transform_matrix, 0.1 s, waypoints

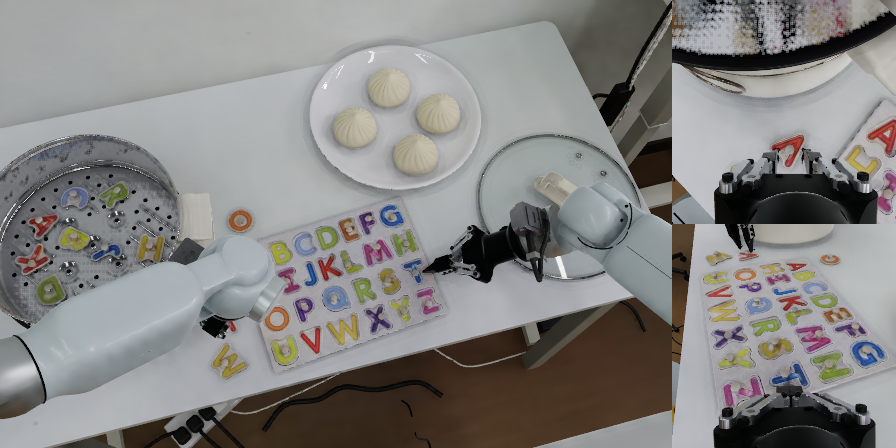R 462 -220 14, 18 69 -70, 97 -24 1, 0. L 464 120 28, 15 14 -98, 69 -73 0, 25. Camera 118 33 1071, 40 -11 -91, -26 -96 0
right matrix: 0.165 0.971 0.176 0.462 0.678 -0.241 0.694 -0.220 0.716 0.005 -0.698 0.014; gripper: 0.000
left matrix: 0.711 0.687 0.149 0.464 0.673 -0.726 0.138 0.120 0.203 0.003 -0.979 0.028; gripper: 0.025

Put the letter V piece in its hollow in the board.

right matrix: 0.178 0.967 0.181 0.460 0.683 -0.254 0.685 -0.221 0.709 0.002 -0.706 0.011
left matrix: 0.708 0.691 0.146 0.466 0.676 -0.723 0.142 0.124 0.203 -0.002 -0.979 0.020
